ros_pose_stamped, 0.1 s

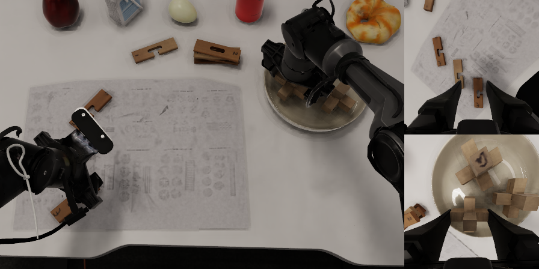R 436 -138 49, 14 -8 -99, -61 -79 -2, 69. L 232 228 75, 26 -11 -96, -72 -69 -11, 49. Camera -1 26 859, 37 0 -93, 4 -100 1
right_pose: {position: {x: 0.4357, y: -0.1379, z: 0.0492}, orientation: {x: 0.944, y: -0.321, z: 0.078, w: 0.017}}
right_gripper: {position: 0.0689}
left_pose: {position: {x: 0.2317, y: 0.2275, z: 0.0755}, orientation: {x: 0.908, y: -0.395, z: 0.142, w: 0.001}}
left_gripper: {position: 0.0485}

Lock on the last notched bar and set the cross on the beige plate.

right_gripper: {position: 0.0563}
left_pose: {position: {x: 0.2036, y: 0.2525, z: 0.0655}, orientation: {x: 0.919, y: -0.387, z: 0.073, w: -0.003}}
left_gripper: {position: 0.0494}
